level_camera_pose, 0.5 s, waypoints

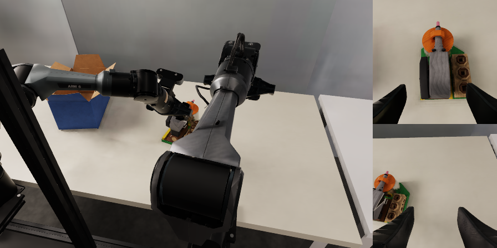R 140 362 566, 21 71 67, 96 -1 -29, 54. L -39 485 643, 24 78 58, 90 4 -43, 76. Camera 630, 1 64 77, 100 -1 0
R535590392521571567596499471054 L490621411524578558590504457076

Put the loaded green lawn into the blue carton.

R535590392521571567596499471055 L493633419525577559591503458076
